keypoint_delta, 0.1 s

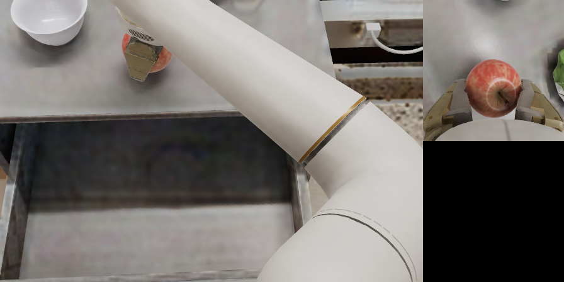R -102 627 557, -16 93 34, 30 -28 91, 79. Camera 678, 0 85 52, 100 0 0

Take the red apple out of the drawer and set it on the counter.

R501511502514489535489512461
